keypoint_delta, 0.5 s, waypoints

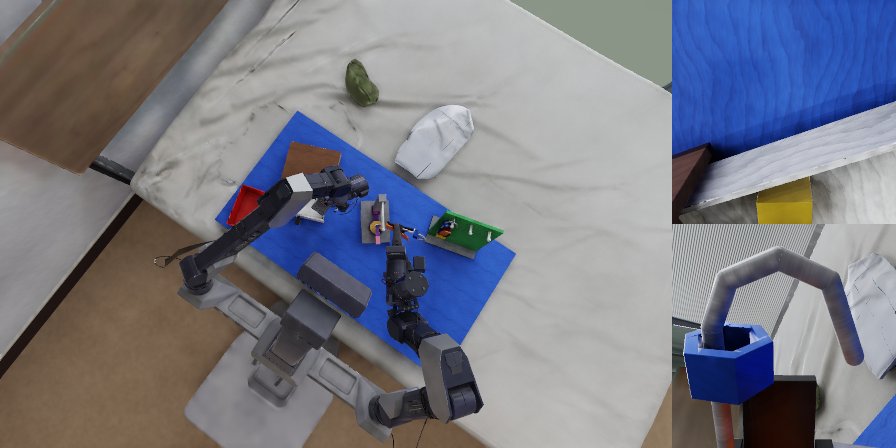R 158 894 122, 8 28 96, 23 93 -29, 37. L -60 1126 272, -30 93 21, -55 1 -83, 31. Camera 1204, -1 99 16, 100 1 0

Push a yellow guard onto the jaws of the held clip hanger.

R500500500508534490492466511 L495529505498500500498500500
